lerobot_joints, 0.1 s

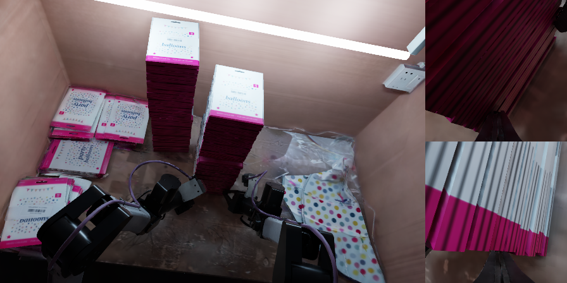R joints -7 103 36 19 -43 10, 372 -157 49, 56 63 -54, 24 -75 -62, 0. L joints -33 113 42 39 9 23, 374 -46 45, 61 -59 -52, -78 -58 -25, 0. Camera 9 -8 893, 55 -8 -83, 8 -98 15
{"right_j1.pos": -6.6, "right_j2.pos": 103.2, "right_j3.pos": 36.1, "right_j4.pos": 18.8, "right_j5.pos": -43.4, "right_j6.pos": 9.5, "right_grip.pos": 0, "left_j1.pos": -33.0, "left_j2.pos": 113.2, "left_j3.pos": 42.2, "left_j4.pos": 38.7, "left_j5.pos": 9.4, "left_j6.pos": 22.6, "left_grip.pos": 0}

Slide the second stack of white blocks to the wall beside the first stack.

{"right_j1.pos": -5.9, "right_j2.pos": 105.9, "right_j3.pos": 42.2, "right_j4.pos": 27.4, "right_j5.pos": -40.2, "right_j6.pos": 10.0, "right_grip.pos": 0, "left_j1.pos": -29.9, "left_j2.pos": 114.1, "left_j3.pos": 47.2, "left_j4.pos": 42.8, "left_j5.pos": 3.9, "left_j6.pos": 21.9, "left_grip.pos": 0}
